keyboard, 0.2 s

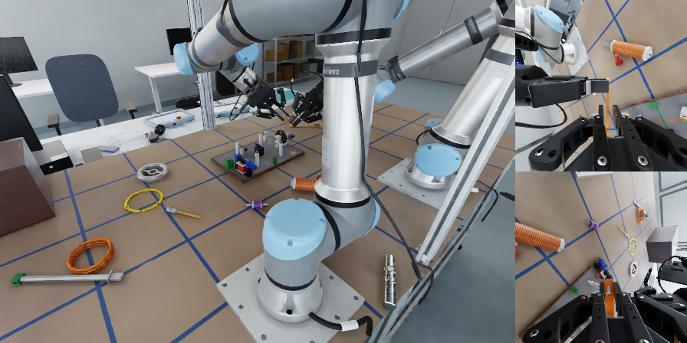R 124 341 858, -70 71 -11, -70 -70 -11, 17. L 92 330 896, 70 70 11, -69 71 -11, 20. Camera 579, -1 54 84, 100 1 0

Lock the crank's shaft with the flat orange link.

R> x17 L> d2 f2 w1
